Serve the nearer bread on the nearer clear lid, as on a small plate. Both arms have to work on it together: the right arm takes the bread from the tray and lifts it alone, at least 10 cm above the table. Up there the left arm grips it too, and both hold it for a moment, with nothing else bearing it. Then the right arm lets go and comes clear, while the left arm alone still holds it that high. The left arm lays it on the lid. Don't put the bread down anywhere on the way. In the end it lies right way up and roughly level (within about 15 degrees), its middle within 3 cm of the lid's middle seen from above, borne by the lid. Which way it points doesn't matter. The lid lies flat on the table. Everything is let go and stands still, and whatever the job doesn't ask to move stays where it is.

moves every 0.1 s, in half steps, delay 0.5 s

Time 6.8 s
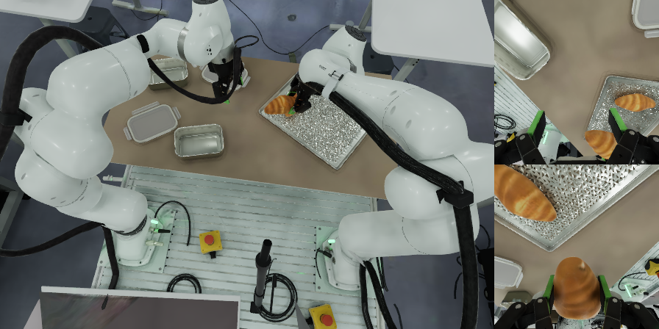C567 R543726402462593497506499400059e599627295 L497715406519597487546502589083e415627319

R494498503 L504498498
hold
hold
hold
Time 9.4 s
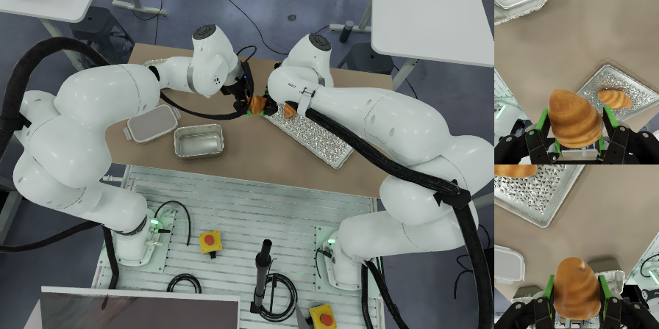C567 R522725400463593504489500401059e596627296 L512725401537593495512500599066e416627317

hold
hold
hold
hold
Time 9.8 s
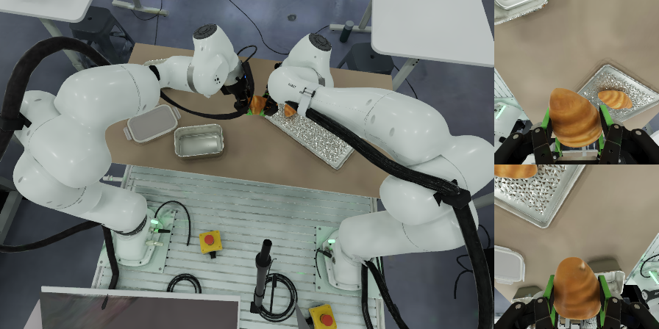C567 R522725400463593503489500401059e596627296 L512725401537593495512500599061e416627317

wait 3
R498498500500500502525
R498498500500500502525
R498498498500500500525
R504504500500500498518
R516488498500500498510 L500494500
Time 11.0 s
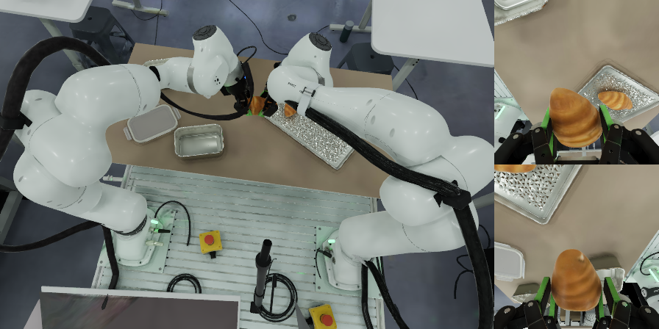C567 R521724400462593504489500401078e596627296 L512726401537593495512500599061e416627317

R584450494499484488500 L454502501
R590472495499484488500 L416502502500498500490
R586478495499486490500 L398502502500496500490
R568488495499492492500 L378502502502490500490
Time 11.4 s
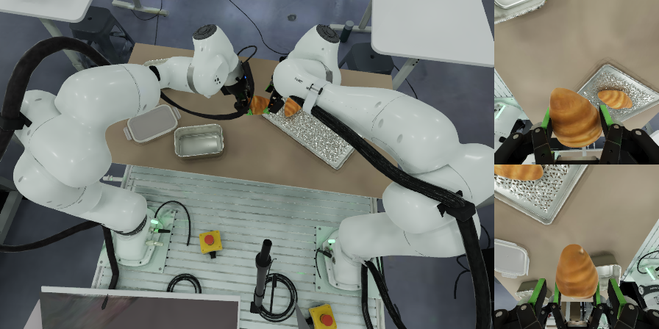C567 R526715400463593504490500400084e597626291 L512725401537593495512500599061e416627316

R548492497499496494500 L370504503502486500490
R522498496 L367504501500486500490
R508502497 L368504503500484500490
L368504505500482500490
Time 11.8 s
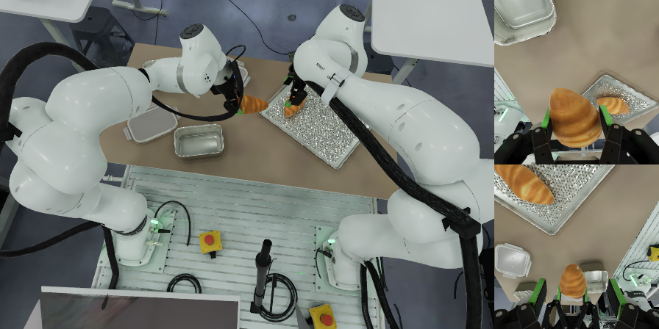C567 R540706399468595500499500400084e598626286 L504726402537593495511501599061e414626313

L367506501500482500490
L365508501500484500490
L366510505500482502490
L370524503500482502490
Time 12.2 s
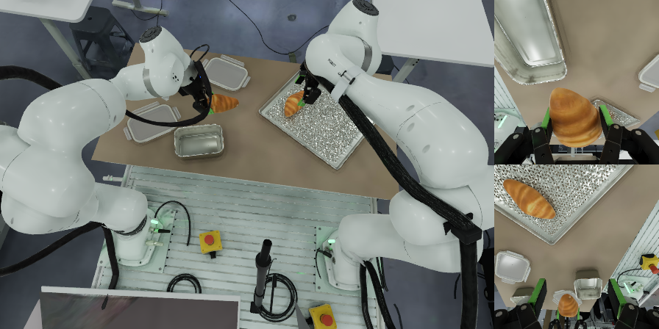C567 R551704398472596499503499400084e599626284 L477726403537593499502500600061e409626299

L372534503500484502490
L380558504500484500490
L388574507500484500490
L416590506500488502490
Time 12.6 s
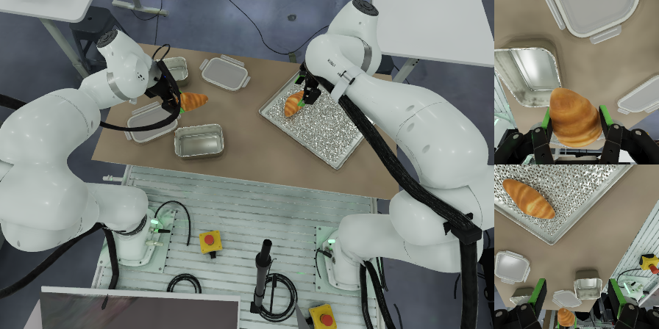C567 R550704398472596498503499400084e599626284 L445727404538593505486500599061e406627290

L437590508500490502490
L466570505
L478554504
L492522505
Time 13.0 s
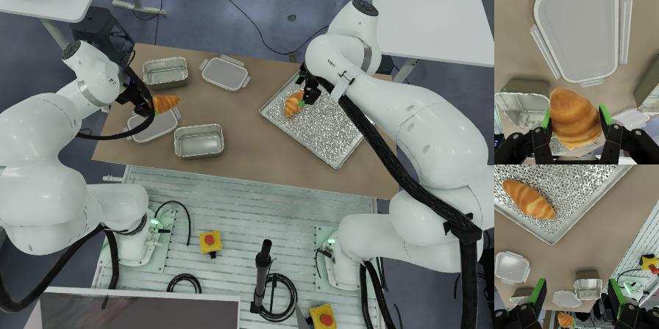C567 R551704398473596499503499400084e599626284 L419736405536593510473501596061e405627290

L498508502
hold
hold
hold
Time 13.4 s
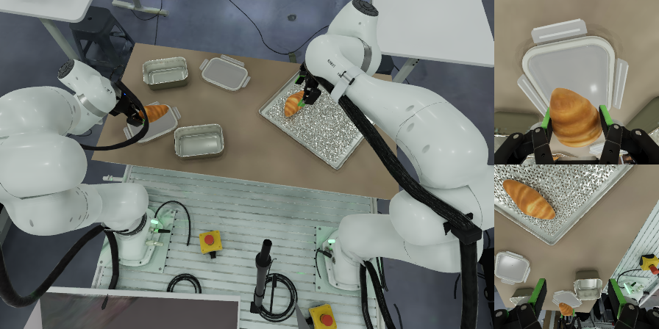C567 R551704398473596499503499400084e599626284 L408752405535593511467501594060e403625301

hold
L500512496
L499520492
L497524492
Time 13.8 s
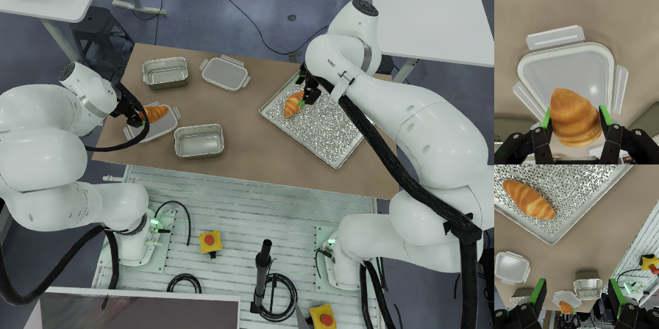C567 R551704398473596499503499400084e599626284 L407754406535593511467501594060e402625304

L498516498
L498512500
L500514500
L500518500
L500518502
L500514502
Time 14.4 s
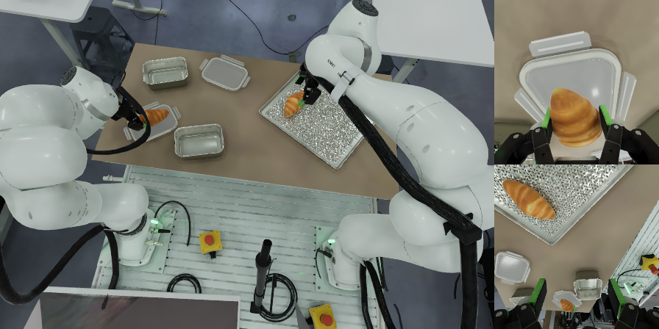C567 R551704398473596499503499400084e599626284 L407757404535593511467501594060e402625305

L500508502
hold
hold
hold
